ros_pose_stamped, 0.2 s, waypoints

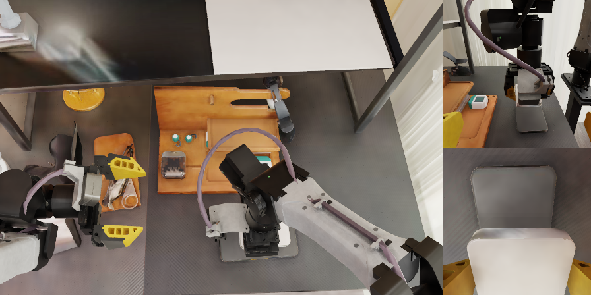R 216 -131 67, 0 0 -100, 100 4 0, 66. L 239 87 196, -1 -100 0, -100 1 1, 93. Camera -2 0 889, 44 -8 -90, -4 -100 7
right_pose: {position: {x: 0.2160, y: -0.1306, z: 0.0669}, orientation: {x: -0.693, y: -0.721, z: 0.001, w: 0.001}}
right_gripper: {position: 0.0658}
left_pose: {position: {x: 0.2386, y: 0.0867, z: 0.1962}, orientation: {x: 0.499, y: -0.499, z: 0.497, w: 0.505}}
left_gripper: {position: 0.0935}

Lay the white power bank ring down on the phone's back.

right_pose: {position: {x: 0.2132, y: -0.1314, z: 0.0620}, orientation: {x: -0.694, y: -0.720, z: 0.010, w: 0.003}}
right_gripper: {position: 0.0508}
left_pose: {position: {x: 0.2396, y: 0.0868, z: 0.1941}, orientation: {x: 0.503, y: -0.494, z: 0.493, w: 0.510}}
left_gripper: {position: 0.0940}
